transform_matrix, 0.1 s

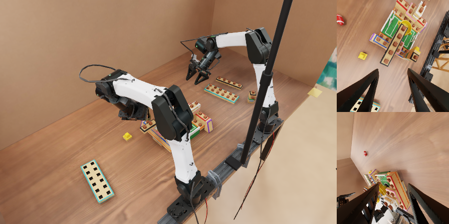R 417 -187 130, 18 59 -79, -39 -69 -61, 59. L 320 214 205, -3 -48 -88, -84 -47 28, 58. Camera -251 601 912, 52 -48 -70, -68 -73 0
right matrix: 0.901 -0.394 0.181 0.417 -0.419 -0.689 0.590 -0.187 -0.108 -0.608 -0.787 0.130; gripper: 0.059
left matrix: 0.542 -0.840 -0.025 0.320 -0.743 -0.465 -0.481 0.214 0.392 0.279 -0.877 0.205; gripper: 0.058

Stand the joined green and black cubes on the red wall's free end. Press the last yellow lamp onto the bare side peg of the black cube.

right matrix: 0.860 -0.488 0.151 0.400 -0.498 -0.735 0.460 -0.260 -0.114 -0.471 -0.875 0.114; gripper: 0.060
left matrix: 0.817 -0.577 -0.028 0.362 -0.558 -0.777 -0.291 0.232 0.147 0.253 -0.956 0.186; gripper: 0.060
